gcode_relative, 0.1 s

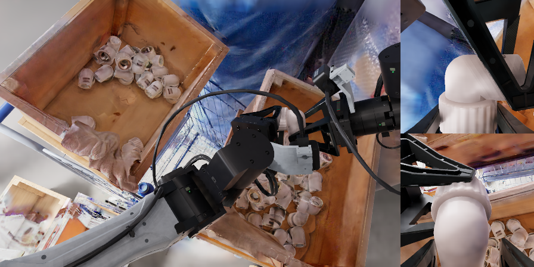R 279 -9 240, 6 82 -57, 80 -38 -45, 53. L 294 32 249, 74 -62 -28, -53 -27 -80, 42. Camera 62 178 704, 42 -1 -91, -1 -100 1

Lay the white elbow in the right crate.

T1 G91 G1 X0.0 Y0.0 Z0.0 A0.0 B0.0 C0.0 S35.9
T2 G91 G1 X-0.1 Y0.0 Z-0.5 A0.1 B0.0 C0.2 S30.8
